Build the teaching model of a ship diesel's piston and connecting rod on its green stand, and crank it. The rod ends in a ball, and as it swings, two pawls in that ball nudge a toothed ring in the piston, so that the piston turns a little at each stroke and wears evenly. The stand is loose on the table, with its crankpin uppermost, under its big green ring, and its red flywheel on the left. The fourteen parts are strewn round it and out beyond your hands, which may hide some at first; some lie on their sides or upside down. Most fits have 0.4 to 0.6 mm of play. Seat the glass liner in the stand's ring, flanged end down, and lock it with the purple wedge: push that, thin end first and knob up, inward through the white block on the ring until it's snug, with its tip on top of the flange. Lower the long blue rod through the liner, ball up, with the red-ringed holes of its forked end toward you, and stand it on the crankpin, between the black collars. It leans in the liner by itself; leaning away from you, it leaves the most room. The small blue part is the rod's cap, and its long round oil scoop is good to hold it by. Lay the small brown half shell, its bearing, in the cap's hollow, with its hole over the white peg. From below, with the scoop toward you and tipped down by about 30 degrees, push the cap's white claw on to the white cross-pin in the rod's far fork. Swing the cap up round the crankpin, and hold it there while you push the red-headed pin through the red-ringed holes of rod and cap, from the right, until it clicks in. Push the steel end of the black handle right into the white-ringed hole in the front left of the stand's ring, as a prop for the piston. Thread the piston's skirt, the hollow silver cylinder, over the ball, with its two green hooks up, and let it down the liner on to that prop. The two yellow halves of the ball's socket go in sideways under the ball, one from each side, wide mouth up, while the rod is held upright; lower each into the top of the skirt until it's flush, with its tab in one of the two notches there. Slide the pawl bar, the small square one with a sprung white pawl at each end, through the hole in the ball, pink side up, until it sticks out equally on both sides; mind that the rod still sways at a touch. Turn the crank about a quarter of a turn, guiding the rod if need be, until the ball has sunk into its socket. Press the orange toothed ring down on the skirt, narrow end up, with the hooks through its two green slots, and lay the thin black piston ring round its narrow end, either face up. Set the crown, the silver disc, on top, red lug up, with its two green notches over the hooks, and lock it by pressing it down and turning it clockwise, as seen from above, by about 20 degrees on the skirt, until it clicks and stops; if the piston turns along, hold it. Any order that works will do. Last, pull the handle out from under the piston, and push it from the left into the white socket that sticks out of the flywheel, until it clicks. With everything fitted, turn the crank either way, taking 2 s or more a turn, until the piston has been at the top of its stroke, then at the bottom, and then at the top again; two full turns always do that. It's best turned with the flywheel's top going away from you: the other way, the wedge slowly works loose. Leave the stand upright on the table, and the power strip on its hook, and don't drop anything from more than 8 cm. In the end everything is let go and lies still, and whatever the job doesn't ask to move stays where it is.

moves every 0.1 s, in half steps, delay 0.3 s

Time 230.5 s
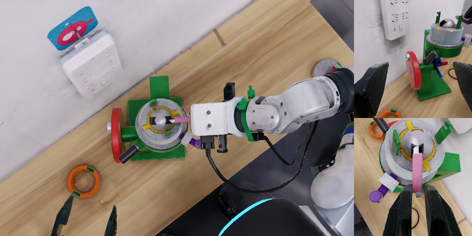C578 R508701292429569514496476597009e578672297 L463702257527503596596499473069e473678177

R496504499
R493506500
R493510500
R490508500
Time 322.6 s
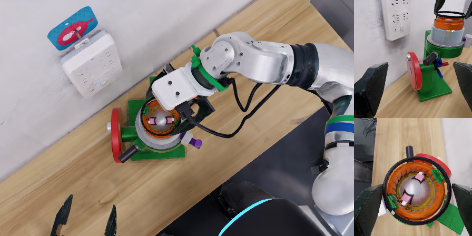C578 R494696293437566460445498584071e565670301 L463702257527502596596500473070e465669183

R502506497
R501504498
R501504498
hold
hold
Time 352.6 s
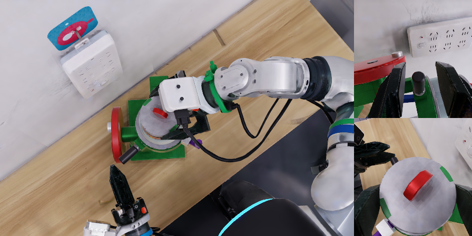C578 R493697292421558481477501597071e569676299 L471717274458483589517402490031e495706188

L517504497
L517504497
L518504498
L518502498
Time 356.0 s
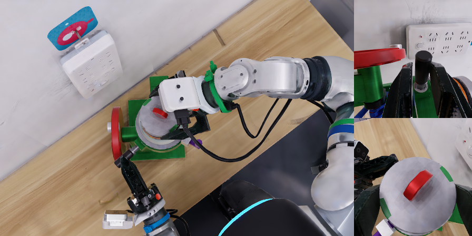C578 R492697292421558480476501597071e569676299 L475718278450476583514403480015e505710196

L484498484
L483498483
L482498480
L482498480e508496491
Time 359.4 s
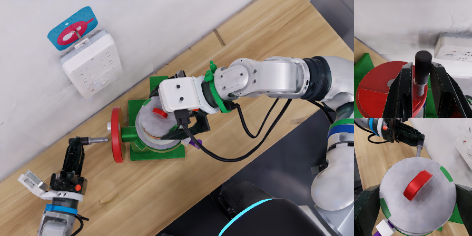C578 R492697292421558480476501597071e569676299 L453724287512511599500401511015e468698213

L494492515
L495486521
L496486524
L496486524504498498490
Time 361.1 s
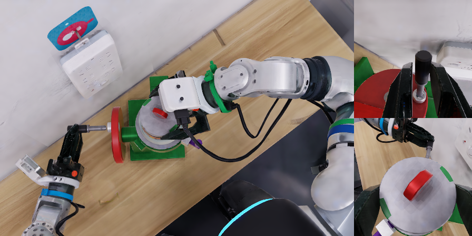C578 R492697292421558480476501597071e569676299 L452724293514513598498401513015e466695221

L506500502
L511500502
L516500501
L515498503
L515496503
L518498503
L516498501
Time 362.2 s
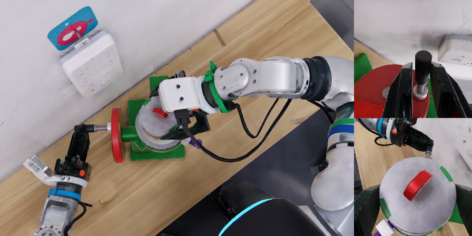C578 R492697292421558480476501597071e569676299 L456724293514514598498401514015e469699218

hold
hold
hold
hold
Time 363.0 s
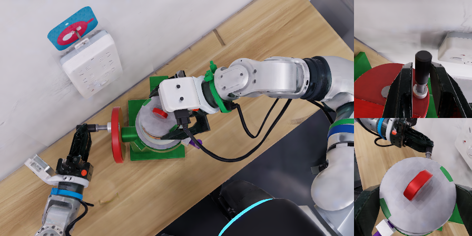C578 R492697292421558480476501597071e569676299 L457724293514513598498401514015e470700218

L516498501
L514498500
L513498502
L516498501
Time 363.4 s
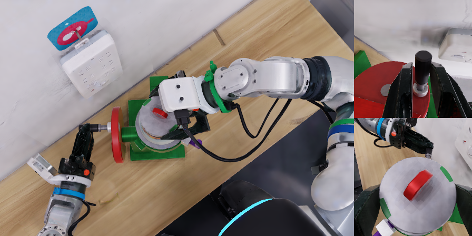C578 R492697292421558480476501597071e569676299 L458724294514514598499401514015e471701218

L516500501
L519500504e523516506
L518502503e524516507
L517502500
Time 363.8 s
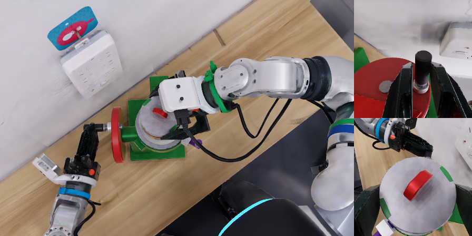C578 R492697292421558480476501597071e569676299 L461724294514514598499401514015e474703217

L526502501
L532504503498506499490
L537504503499508497490
L533504501499508497490
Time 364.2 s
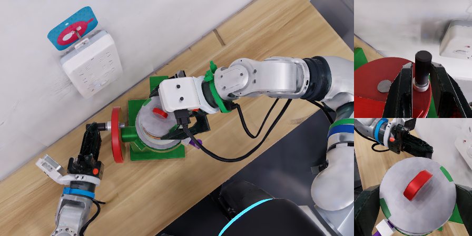C578 R493697292421558481477501597071e569676299 L461724294511513599499401513015e477705217

L500500500500500500490
hold
L506502502
L506502502
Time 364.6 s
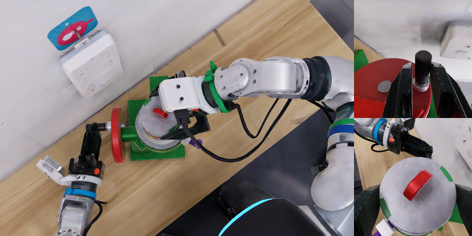C578 R493697292421558481477501597071e569676299 L461724294509514599500401514016e478706216

L509500501
R500502500 L507502500
R500504500 L507500500
R500504500500502500514 L507502500
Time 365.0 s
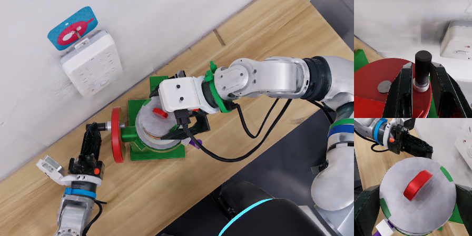C578 R493697292421558481477501597071e569676299 L461724294509514599500401514016e478706216

R500504500500502500510 L506500502
R507514500500502493507 L507500500
R518536498497500483500 L507500500
R518536498497500483500 L506500499
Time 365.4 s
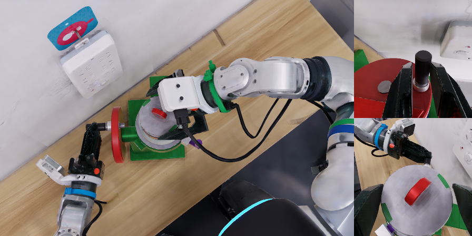C578 R491694292418554481477498597075e569676299 L461724294509514599500401514016e478706216

R516530499497500486500 L506500499
R524498504497502491500 L504500501
R532464507
R546444510497504508500
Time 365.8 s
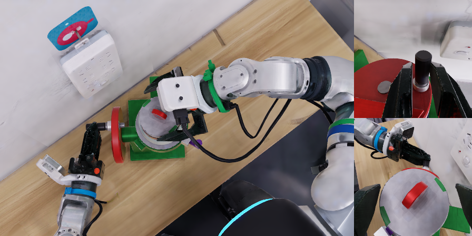C578 R491695292419555481477499597079e569676299 L461724294509514599500401514016e478706216

R554440513496506519500
R549454510495506521500
R548464509497504529500
R557484515497506532500
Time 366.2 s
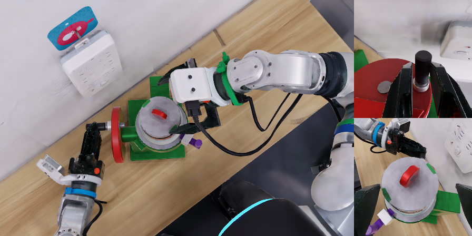C578 R496691295420558484479499598079e573673299 L461724294509514599500401514016e478706216

R554488518503508531500
R546480525511508537500 L506504512499502497490
R552492526509508536500 L509508523498504496490
R557506527506510531500 L510512528495506497490
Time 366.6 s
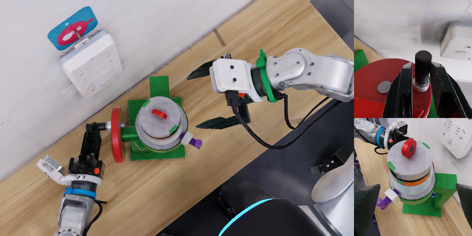C578 R510691298412546486487505599079e590673288 L461724294509514599500401514016e478706217

R559510534508510530500 L508516527494506498490
R563522529505510528500 L509518526494504498490
R566532528503510524500 L509518526494504498490
R566536524501510523500 L507522522491504499490
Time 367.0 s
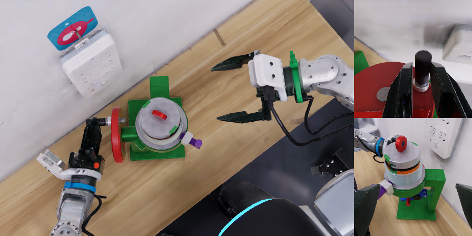C578 R519692301404527493493502600079e598680276 L461726297510516598499401516016e477704220

R568538525501510523500 L508526520488504499490
R567540522499510523500 L507526517487502501490
R545530512498506513500 L510544510478502500490
R522516500 L512560504470502498490
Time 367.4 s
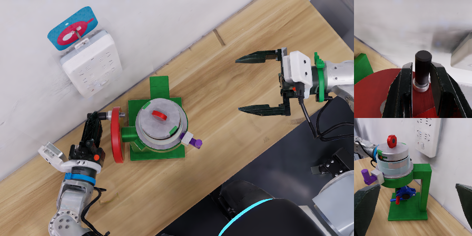C578 R530697306401510500500501600079e599687267 L461729301511520597498402520016e475702224

R506506495 L512566494467504499490
R502504494 L514570483466504501490
R502504494 L515572474464506499490
R502504494 L516574470462506498490
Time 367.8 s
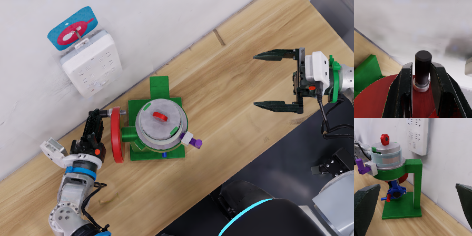C578 R537700309400502504504501600079e598691263 L461734302510529595497404529016e474700227

R501504496 L518576464462506498490
L517570458467506499490
L517562461471506500490
L519558462471506500490
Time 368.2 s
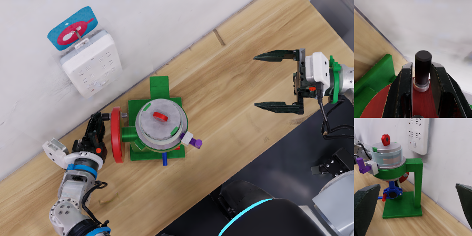C578 R537701309400503504504501600079e598691263 L461740301510540591496409540016e473699229

L516558463473506501490
L516552467477506499490
L515552464478506500490
L516552460478506500490
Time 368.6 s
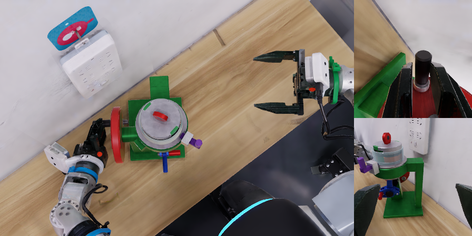C578 R537701309400503504504502600079e598691263 L461744299511546588496412547016e473699229

L516554455478504500490
L516552455480504501490
L516548460480504501490
L514544466480506501490
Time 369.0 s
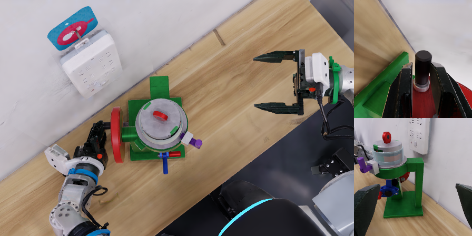C578 R537701309400503504504502600079e598691263 L461745298511547588496412547016e473699228

L513542470480506498490
L517544473481506496490
L518544471481506499490
L517542473481506499490
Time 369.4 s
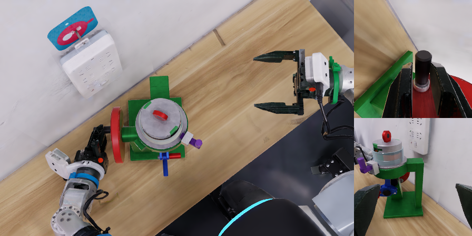C578 R537701309400503504504502600079e598691263 L461746296511547588496412548016e474700227

L515542471480504501490
L516544470481504499490
L513542470480504501490
L515542471481504499490
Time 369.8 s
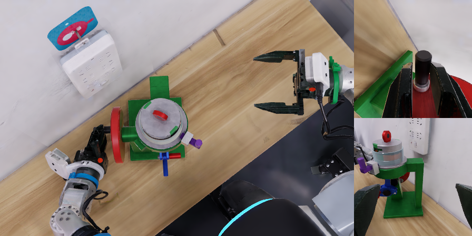C578 R537701309400503504504502600079e598691263 L461746296511547588496412548016e474700227

L513542470481504499490
L513542470481504499490
L515544471481504499490
L515540457487504498490
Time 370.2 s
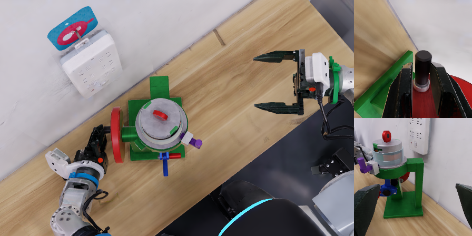C578 R537701309400503504504502600079e598691263 L461746296511547587497412548016e474701226

L515536443494502498490
L520524436502504497490
L517510441510506500490
L515490450517506500490
L514476459523506499490
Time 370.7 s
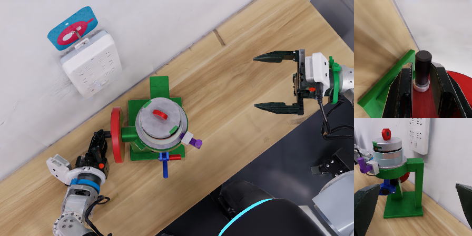C578 R537701309400503504504502600079e598691263 L461747292509545589496411545016e475702223

L513458467526506498490
L513442477528506498490
L512428486531504497490
L511420495536504498490
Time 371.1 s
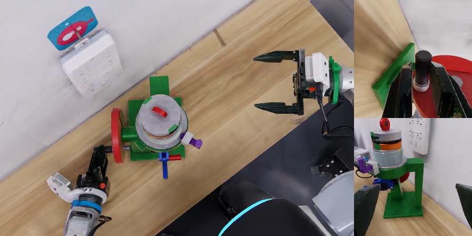C578 R537701309400503504504502600079e598691263 L462745286509536593497407537016e477705215

L511418502534506499490
L510418510533506498490
L512426518526506498490
L510440521516504499490
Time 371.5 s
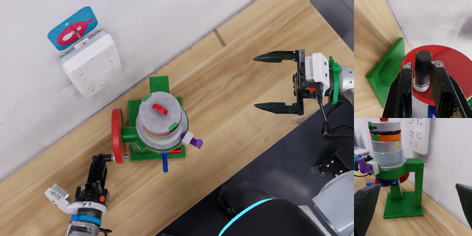C578 R537701309400503504504502600079e598691263 L462738280509526596498403526016e479706208

L510466521501504498490
L512482518494504498490
L512480528e511508534
L510476538e509506543
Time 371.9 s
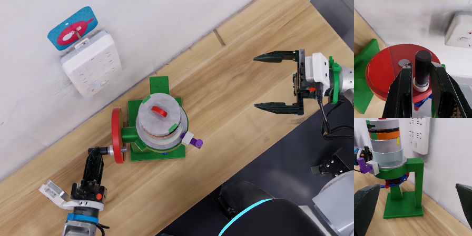C578 R537701309400503504504502600079e598691263 L462728283509514599499401514016e480707208

L506486541
L510496538500508500490
L508502545
L509508547
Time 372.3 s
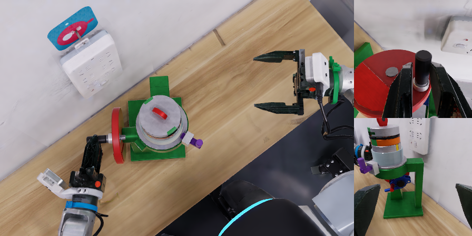C578 R537701309400503504504502600079e598691263 L462724288508517598498401517015e481707213

L508518545498504499490
L509524543495502497490
L508534537488502496490
L509540533482504497490
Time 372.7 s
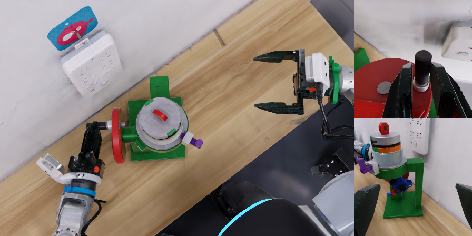C578 R537701309400503504504502600079e598691263 L462725295510517598499401517015e478706219

L512558518472504498490
L515572503465504498490
L515576489464504499490
L518578478461506500490
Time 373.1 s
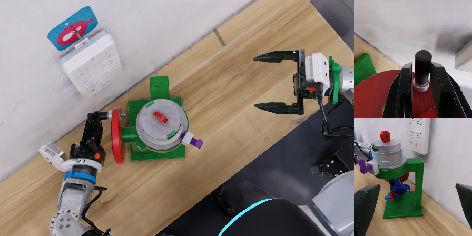C578 R537701309400503504504502600079e598691263 L461730301510524597498403524015e476703225

L519578469461506500490
L519582462460506499490
L519590448458506498490
L522594437458508498490
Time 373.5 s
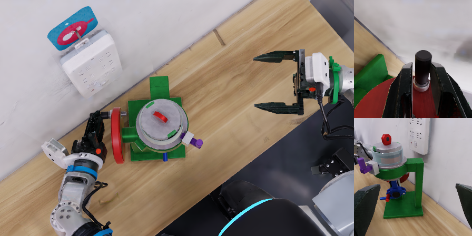C578 R537701309400503504504502600079e598691263 L461736302510535593496406535015e475701228

L522574437471508497490
L520554443482508497490
L519542440494506498490
L519532438501506498490
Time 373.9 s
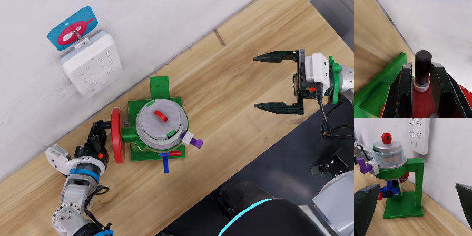C578 R537701309400503504504502600079e598691263 L461744297510546588495412547016e475701227

L517512441510508500490
L514496449514508500490
L512476457520506499490
L511460466524504500490
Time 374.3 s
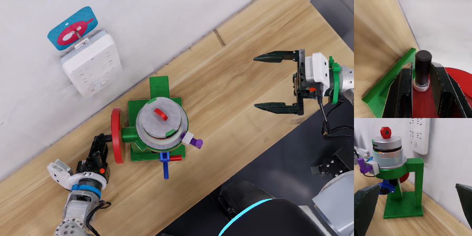C578 R537701309400503504504502600079e598691263 L462747290509543590495410543016e476704221

L510442478530504499490
L509428487533504498490
L509420494534506499490
L509414501537504499490
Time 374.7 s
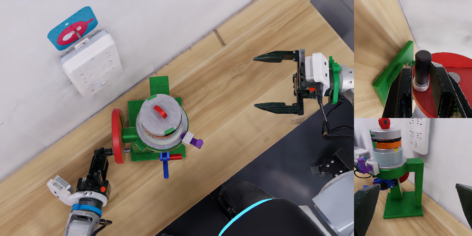C578 R537701309400503504504502600079e598691263 L462745284509535593497406535016e478706214

L509418511533504498490
L509424516528504498490
L509438523517504500490
L509458523504504501490
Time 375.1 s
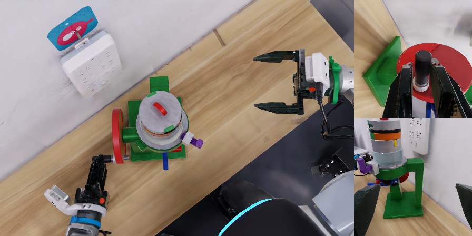C578 R537701309400503504504502600079e598691263 L463736280510523597499403524015e480707208

L511476522
L512480525497504498490e510506531
L511480537e509504540
L509486540
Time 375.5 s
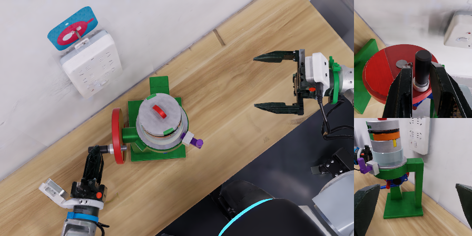C578 R537701309400503504504502600079e598691263 L462727283510515598499401515015e481707209

L513496541498506499490
L511502544
L511508544
L510512538
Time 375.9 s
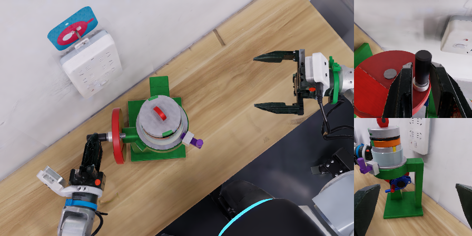C578 R537701309400503504504502600079e598691263 L462724289509516598499401517015e481708215

L512512532
L512508521
L513508516498506499490
L513508516496506499490
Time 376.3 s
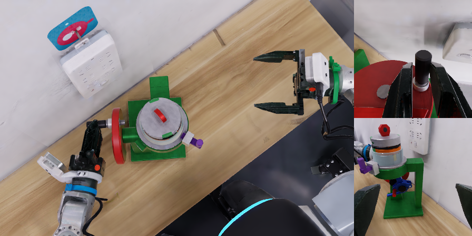C578 R537701309400503504504502600079e598691263 L462725296509517598498401517015e480706220

L514512519494506498490
L512512518494506498490
L512512518496506499490
L514510515496504499490
